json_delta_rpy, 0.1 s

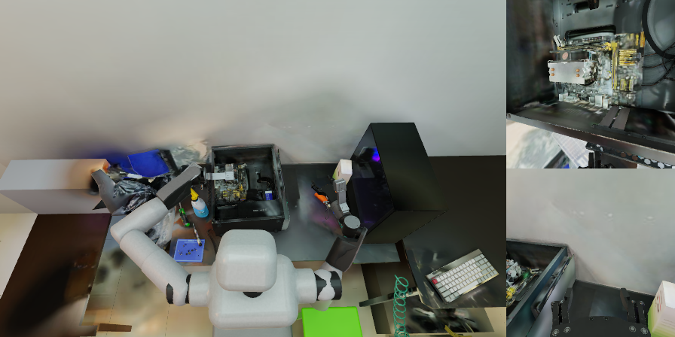R 466 -324 297, 94 25 -23, 26 -97 -1, 70. L 543 229 178, 43 3 -90, -90 -6 -43, 0. Camera -120 5 1346, 53 -1 -85, -2 -100 0

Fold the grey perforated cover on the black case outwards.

{"left": {"position": {"x": 0.0, "y": 1.2, "z": -0.9}}}
